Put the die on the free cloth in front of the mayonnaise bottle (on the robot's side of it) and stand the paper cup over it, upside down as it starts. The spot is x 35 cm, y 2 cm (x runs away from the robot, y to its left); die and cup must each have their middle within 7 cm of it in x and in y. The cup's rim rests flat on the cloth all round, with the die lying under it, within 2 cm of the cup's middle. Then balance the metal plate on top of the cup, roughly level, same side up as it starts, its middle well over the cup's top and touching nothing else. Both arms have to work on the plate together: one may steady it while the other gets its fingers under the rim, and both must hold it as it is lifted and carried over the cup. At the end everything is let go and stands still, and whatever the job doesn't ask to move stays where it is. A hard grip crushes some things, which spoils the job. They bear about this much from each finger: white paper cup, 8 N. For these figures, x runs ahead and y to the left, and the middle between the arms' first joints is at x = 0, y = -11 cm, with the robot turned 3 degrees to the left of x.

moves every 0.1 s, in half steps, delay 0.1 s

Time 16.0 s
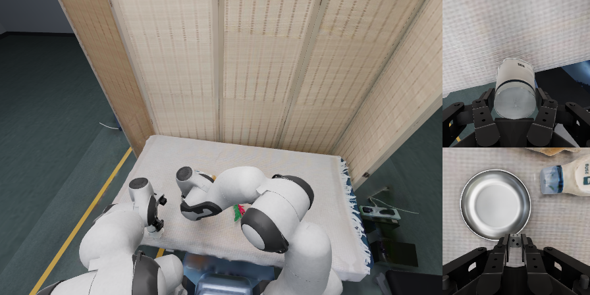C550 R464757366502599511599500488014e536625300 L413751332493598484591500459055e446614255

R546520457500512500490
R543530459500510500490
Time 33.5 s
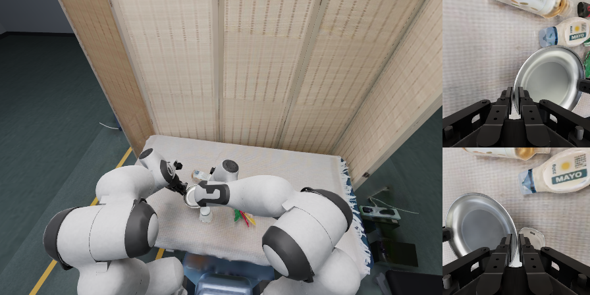C550 R480745367467594506592534482009e546616285 L448746373533594494593466483009e437613284

R541500452 L541502450
R540498454 L540500454
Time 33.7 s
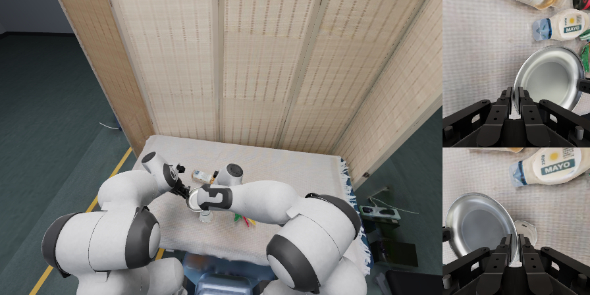C550 R484745362467594506592534482009e548615281 L452746368533594494593466483009e439613280

R524498470 L526500470
R519504477 L519506477
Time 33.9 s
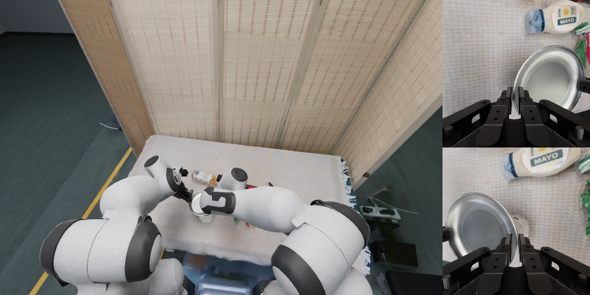C550 R488745357467594506592534482009e549614276 L456746363533594494593466483009e441612276

R515510480 L517512479
R521510477 L521514477
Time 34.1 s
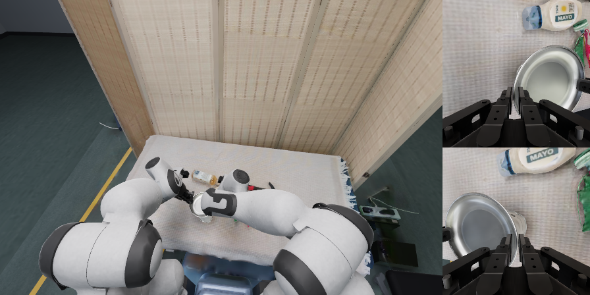C550 R489747355466594506592534482009e550613274 L457747361533594493593466483009e441612274

R514504484 L516506484
R505506493 L505510491
